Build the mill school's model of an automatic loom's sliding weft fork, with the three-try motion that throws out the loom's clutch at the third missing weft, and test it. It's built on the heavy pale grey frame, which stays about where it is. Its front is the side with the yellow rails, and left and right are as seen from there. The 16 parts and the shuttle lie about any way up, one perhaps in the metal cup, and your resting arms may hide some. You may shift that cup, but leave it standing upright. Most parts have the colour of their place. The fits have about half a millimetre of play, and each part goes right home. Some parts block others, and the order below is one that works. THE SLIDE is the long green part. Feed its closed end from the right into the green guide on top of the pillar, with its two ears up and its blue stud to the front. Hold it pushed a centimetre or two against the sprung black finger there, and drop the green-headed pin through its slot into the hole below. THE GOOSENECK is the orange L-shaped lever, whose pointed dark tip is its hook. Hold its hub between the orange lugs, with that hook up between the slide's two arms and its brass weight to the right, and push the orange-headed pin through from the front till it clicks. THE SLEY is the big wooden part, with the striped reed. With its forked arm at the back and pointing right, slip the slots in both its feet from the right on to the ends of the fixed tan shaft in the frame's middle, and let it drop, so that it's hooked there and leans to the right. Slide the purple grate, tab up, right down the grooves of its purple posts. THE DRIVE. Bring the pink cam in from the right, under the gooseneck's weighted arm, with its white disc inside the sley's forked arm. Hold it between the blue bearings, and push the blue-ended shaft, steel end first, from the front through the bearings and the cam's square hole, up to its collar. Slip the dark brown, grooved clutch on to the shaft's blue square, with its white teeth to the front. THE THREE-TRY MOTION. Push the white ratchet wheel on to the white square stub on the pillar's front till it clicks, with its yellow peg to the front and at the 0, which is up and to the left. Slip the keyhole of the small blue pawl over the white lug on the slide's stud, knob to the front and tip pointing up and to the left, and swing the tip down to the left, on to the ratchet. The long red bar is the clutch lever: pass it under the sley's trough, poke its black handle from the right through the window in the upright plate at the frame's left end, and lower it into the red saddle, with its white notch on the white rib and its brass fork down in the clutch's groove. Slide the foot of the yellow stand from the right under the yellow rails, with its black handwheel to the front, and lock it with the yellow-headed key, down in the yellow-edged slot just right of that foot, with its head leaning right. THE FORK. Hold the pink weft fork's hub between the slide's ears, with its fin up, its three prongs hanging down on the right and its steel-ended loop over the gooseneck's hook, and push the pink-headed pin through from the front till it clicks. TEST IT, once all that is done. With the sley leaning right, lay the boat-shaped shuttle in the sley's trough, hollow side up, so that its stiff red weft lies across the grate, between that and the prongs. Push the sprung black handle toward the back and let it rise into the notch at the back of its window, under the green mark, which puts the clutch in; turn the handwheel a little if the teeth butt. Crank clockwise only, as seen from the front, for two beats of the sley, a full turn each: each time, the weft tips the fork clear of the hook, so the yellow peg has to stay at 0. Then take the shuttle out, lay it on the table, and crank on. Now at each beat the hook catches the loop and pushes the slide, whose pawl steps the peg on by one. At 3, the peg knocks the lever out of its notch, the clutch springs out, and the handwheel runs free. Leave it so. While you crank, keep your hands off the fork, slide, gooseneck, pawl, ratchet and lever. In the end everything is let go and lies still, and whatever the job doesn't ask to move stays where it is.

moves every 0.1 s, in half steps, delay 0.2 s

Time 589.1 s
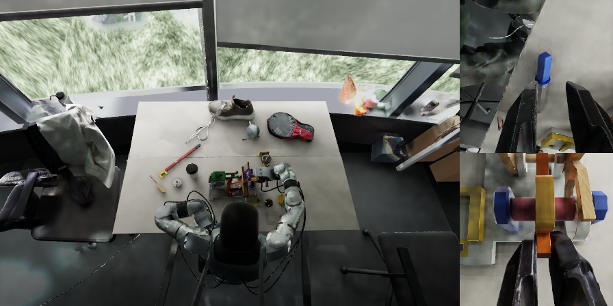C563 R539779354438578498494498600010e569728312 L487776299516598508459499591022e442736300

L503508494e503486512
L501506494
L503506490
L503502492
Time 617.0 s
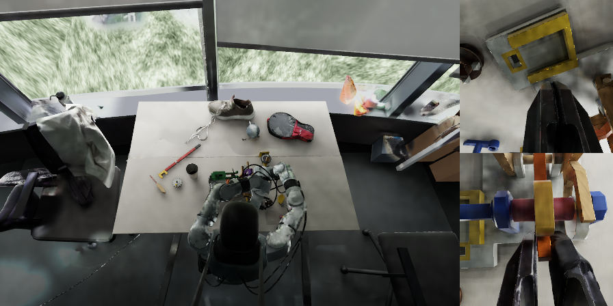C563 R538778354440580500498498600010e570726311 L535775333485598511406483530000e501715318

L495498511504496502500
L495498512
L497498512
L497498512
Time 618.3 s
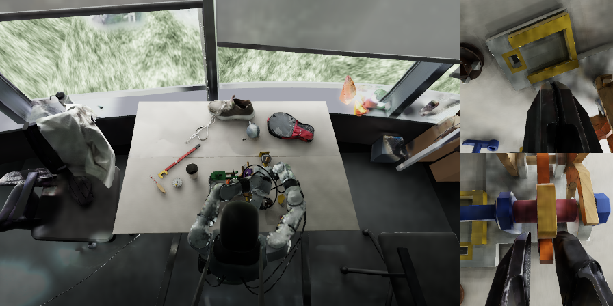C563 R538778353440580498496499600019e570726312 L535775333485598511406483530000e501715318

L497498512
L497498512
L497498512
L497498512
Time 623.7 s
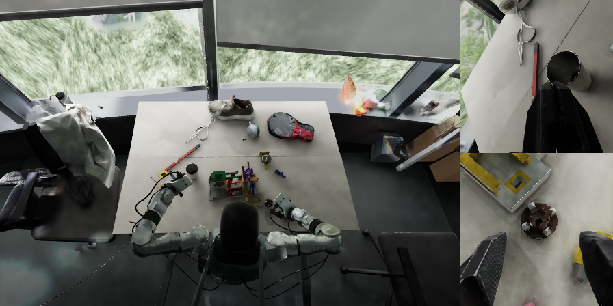C563 R560780325452573550570497571058e593710277 L454746351532547582557560443000e435704273

L478510504501486486500
L482510504501488488500
L482510504499490488500
L482510502499490488500
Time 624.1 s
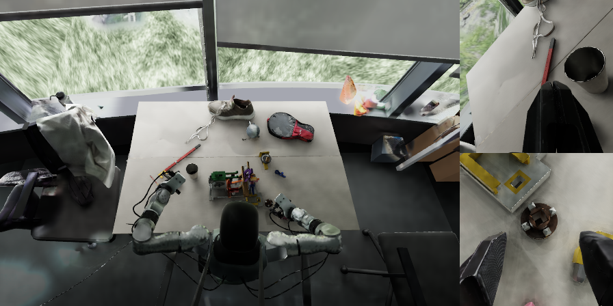C563 R560780325452573550570497571058e593710277 L448747352527543586567556451000e435705274

L484508501499490488500
L486508501499490490500
L486508503499490490500
L486510501499492490500
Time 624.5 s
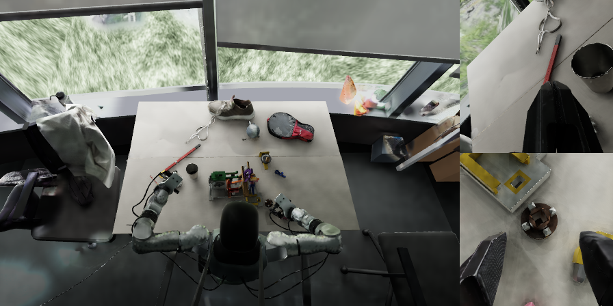C563 R560780325452573550570497571058e593710277 L445748353524542588573552456000e434705275

L490508501499494492500
L496506498500496496500
L500504498
L502504498
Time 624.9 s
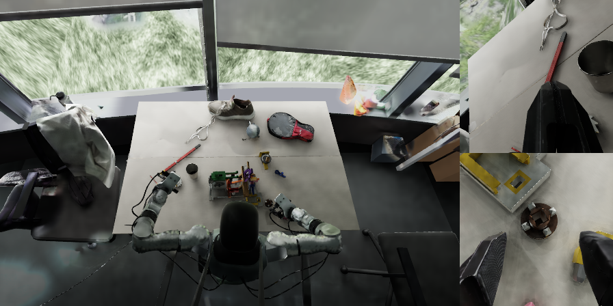C563 R560780325452573550570497571058e593710277 L443748353521541589576550459000e434705276

L504504498
L504504498
hold
hold
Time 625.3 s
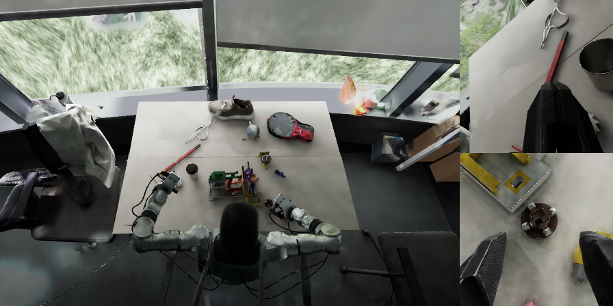C563 R560780325452573550570497571058e593710277 L443749353521541589576549459000e434705276

hold
hold
hold
hold
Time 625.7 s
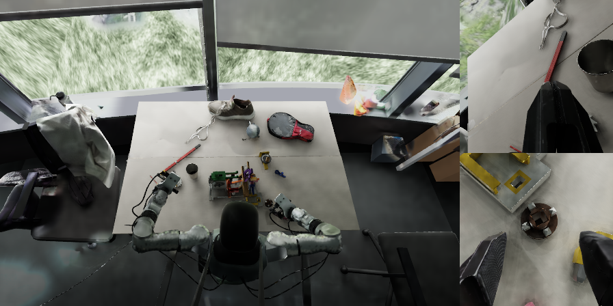C563 R560780325452573550570497571058e593711277 L443749353521541589577549459000e434705276

R493510507
R485520511500500502500
R491518511
R499514512
R497512512
R495514512
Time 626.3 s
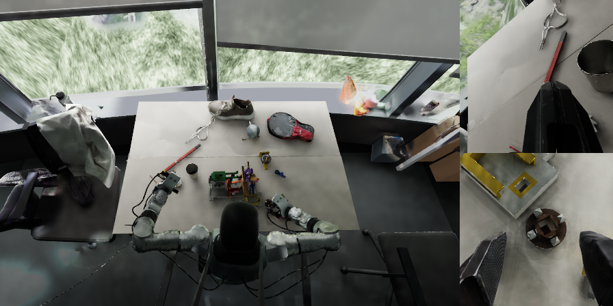C563 R557783326451572549569498572058e593713280 L443749353521541589577549459000e434705276

R497512512
R501510510
R499510510
R499510510
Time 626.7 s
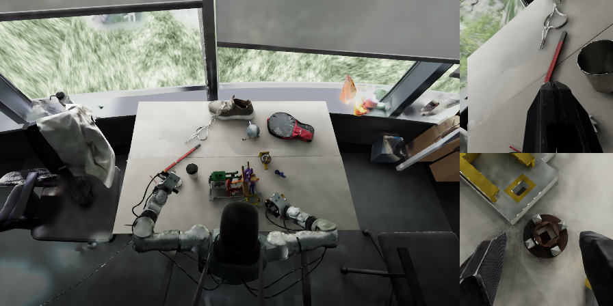C563 R555785328451572549569498572058e592715282 L443749353521541589577549459000e434705276

R499506510
R503504508
R503500506
R503498506
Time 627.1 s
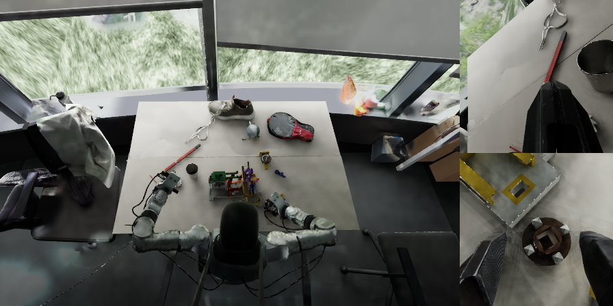C563 R554787329451572549569498572058e592717283 L443749353521541589577549459000e434705276

R504498504
R502498504
R502498504
R502498504
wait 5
R502498500498502502500
hold
hold
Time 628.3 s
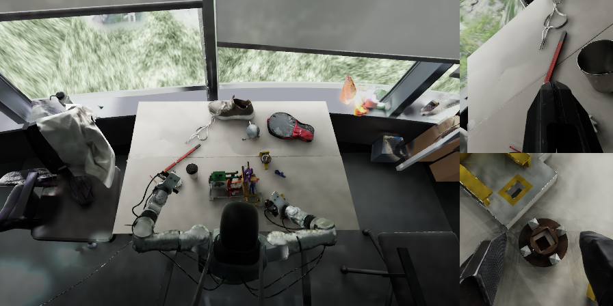C563 R555787329452572550570498571058e592717284 L443749353521541589577549459000e434705276

R500498502500500500460
R500500502500500500460
R500500500500500500460
R500500500500500500464
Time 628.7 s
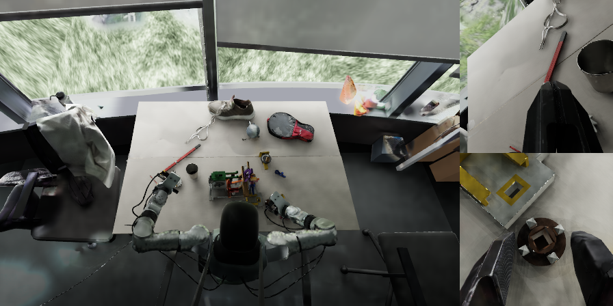C563 R555786329452572550571498571037e592717283 L443749353521541589577549459000e434705276

R500500500500498500464
R500500500500500500464
hold
hold
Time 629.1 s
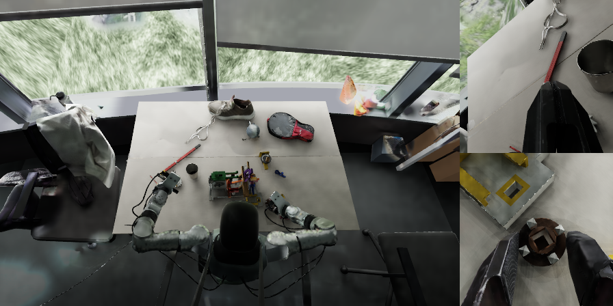C563 R555786329452572549570499571037e592717283 L443749353521541589577549459000e434705276

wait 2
R500486500
R500474500
R494464499507490491490
R488462497515480485490
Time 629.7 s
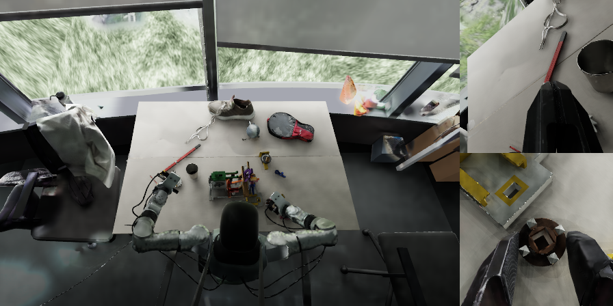C563 R556784330453572550571497570037e592715283 L443749353521541589577549459000e434705276

R484468495522472476490
R482476496524472474490
R480482498526470474490
R484482497526470474490
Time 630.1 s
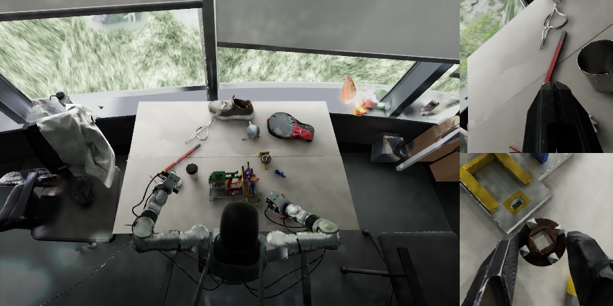C563 R554778330454572552560482578037e592711280 L443749353521541589577549459000e434705276

R484484497526472474490
R484486497526472474490
R482488498526472474490
R484488499526472474490
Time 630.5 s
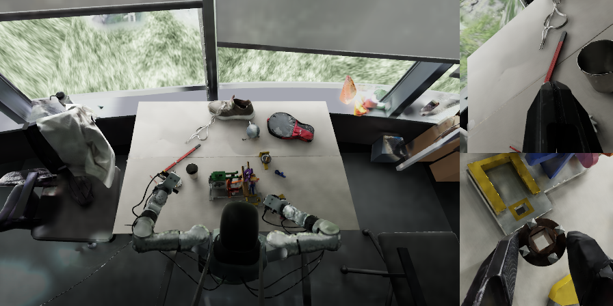C563 R551775329456571556543462582037e592710279 L443749353521541589577549459000e434705276

R484488499526470474490
R484490499528470473490
R484492499528470473490
R484494497528472473490
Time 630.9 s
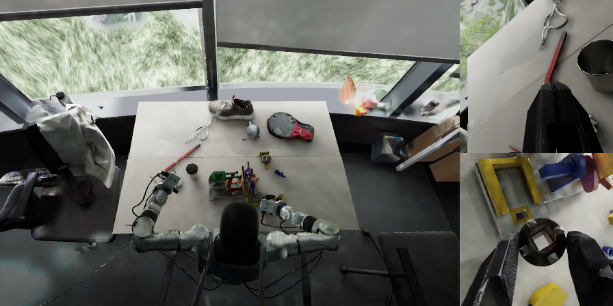C563 R548773329458569559522444580037e592710279 L443749353521541589577549459000e434705276

R482498496526472474490
R480498496524470474490
R482500496524470474490
R481502494524470474490
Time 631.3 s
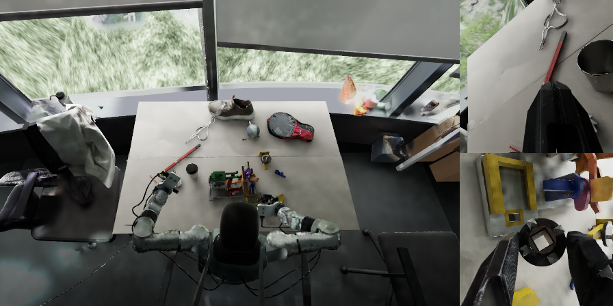C563 R546772330458565563499430571037e592711280 L443749353521541589577549459000e434705276

R481502494526470474490
R481504492526472474490
R481506494526472474490
R481506494524470474490
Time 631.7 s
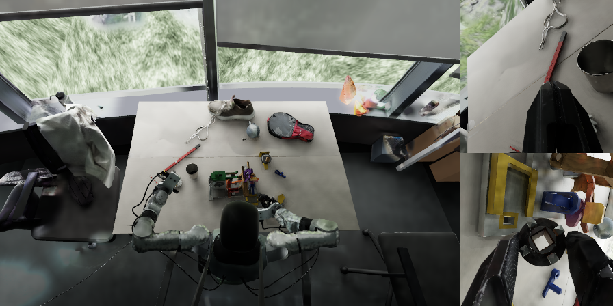C563 R543772329458562566476422558037e592713283 L443749353521541589577549459000e434705276

R481508494524470474490
R481508492524472474490
R479510492526472476490e499530508
R482508496526472476490e498528504
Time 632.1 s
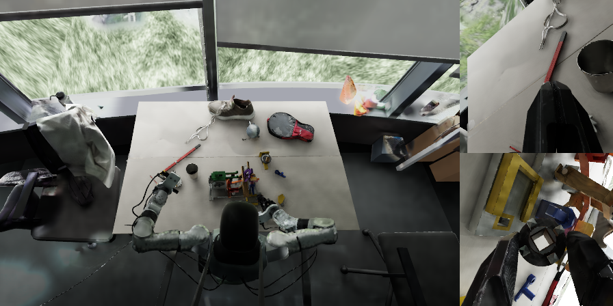C563 R540773329455559567455420540037e592716285 L443749353521541589577549459000e434705276

R480504502528470475490
R481500508530470473490
R482508500526470474490
R484512499524472476490
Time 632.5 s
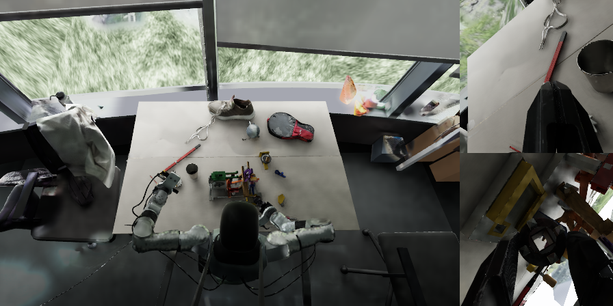C563 R537775328453556569438424519037e591720287 L443749353521541589577549459000e434705276

R488508499517482484490
R488504503513486489490
R488504505511488491490
R487506507511484489490
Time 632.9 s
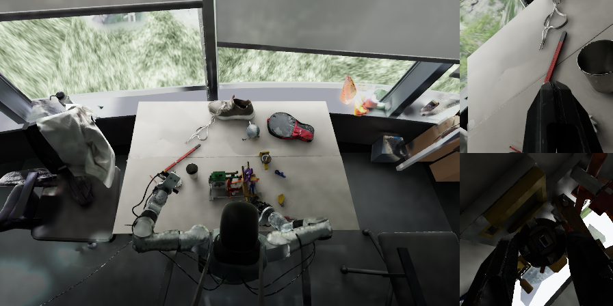C563 R535776329451553569428430503037e590722289 L443749353521541589577549459000e434705276

R488506505509486491490
R492504501505490493490
R494504497
R493500495
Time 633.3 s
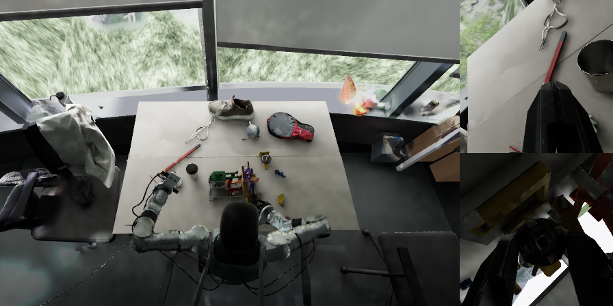C563 R534777331450552569425435495037e589723291 L443749353521541589577549459000e434705276

R493500495
R493500495
R491500495
R493500495
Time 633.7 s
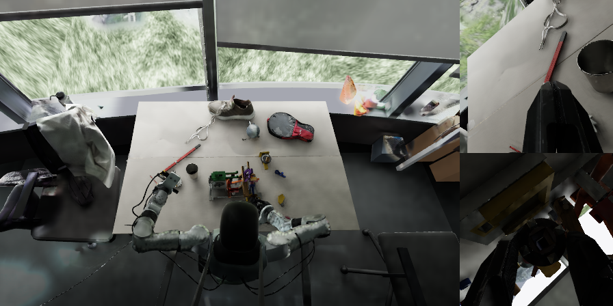C563 R534777331450552569424435494037e589723291 L443749353521541589577549459000e434705276

R496500496
hold
hold
hold
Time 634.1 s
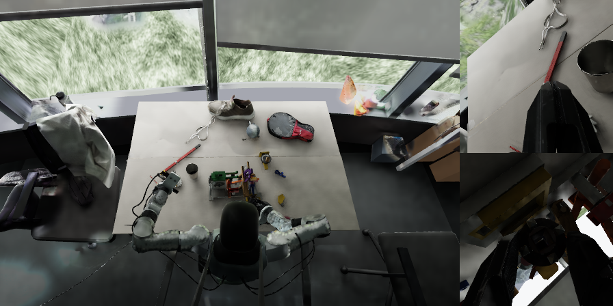C563 R534777330449552568424435493037e589723291 L443749353521541589577549459000e434705276

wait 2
R498498504502502498490
R499496506501502494490
R499496508503502492490
R501496510503502490490
R501498508501502494490
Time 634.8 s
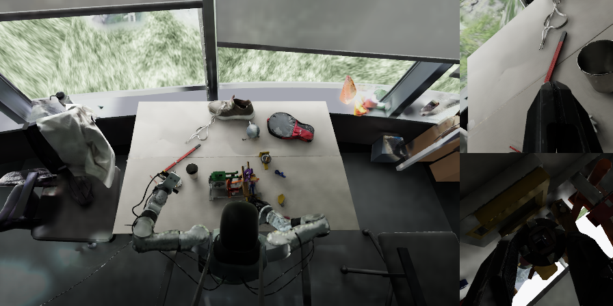C563 R533777331451553569422437493037e589724292 L443749353521541589577549459000e434705276

R503500508
R503500508
R503500508
R501500510
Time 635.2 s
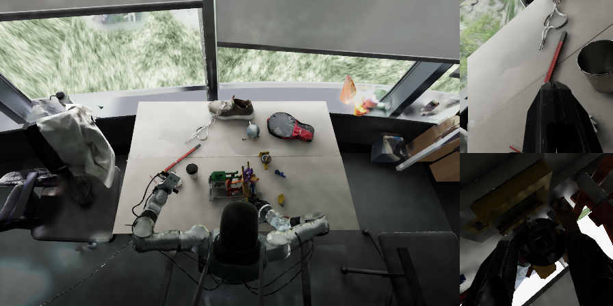C563 R533777332453554570421439493037e588724293 L443749353521541589577549459000e434705276

R501500510
R501500510
R501498510
R499498514
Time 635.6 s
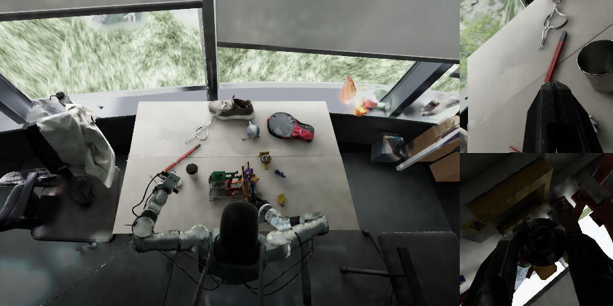C563 R533777333453554569421439494037e588723293 L443749353521541589577549459000e434705276

R500498518
R499498516
R499498516
R500498518
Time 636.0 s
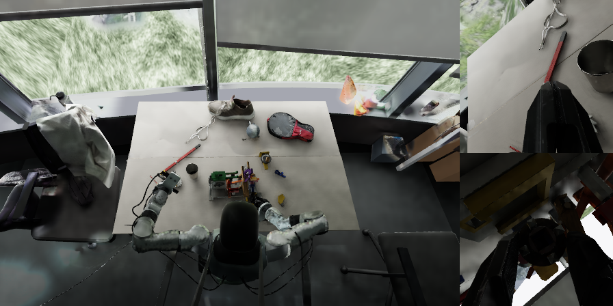C563 R533777334453554570421439494037e588723294 L443749353521541589577549459000e434705276

R500498520
R498498522
R498498522
R500498522
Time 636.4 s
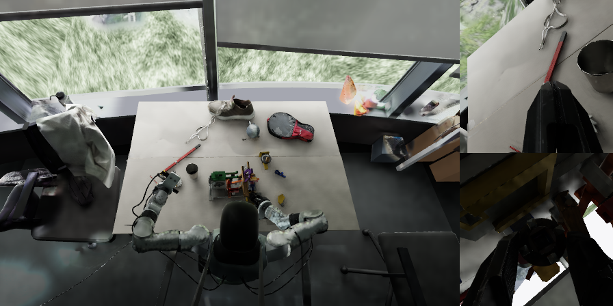C563 R533777337453554570421439494037e587723295 L443749353521541589577549459000e434705276

R498498520
R498498522
R500498518
R499498512
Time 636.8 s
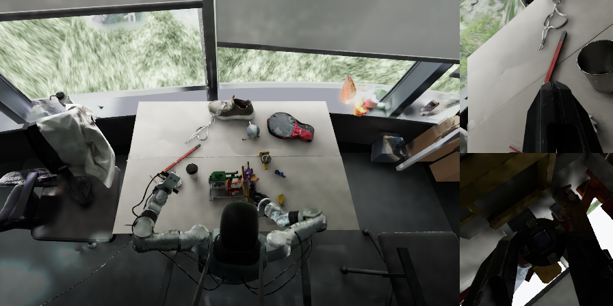C563 R533777340453554570421440494037e586723296 L443749353521541589577549459000e434705276

R501496510
R501492514504502502490
R501492512
R501494510
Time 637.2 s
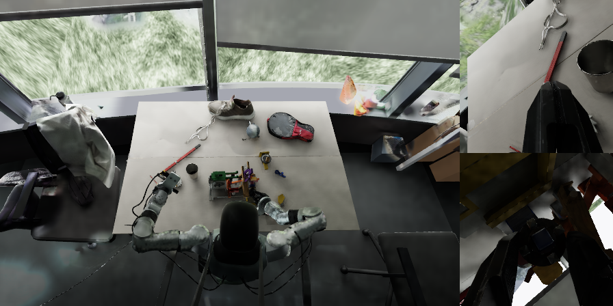C563 R533777341453554569421439494037e586723297 L443749353521541589577549459000e434705276

R501494508
R501494508
R501494508
R501494508
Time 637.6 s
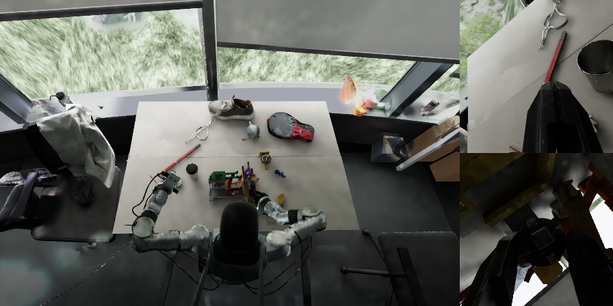C563 R533777341453554570421439494037e586723297 L443749353521541589577549459000e434705276

R501494508
R501494508
R500500500500500500490
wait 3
R500500500
R502500498
hold
hold
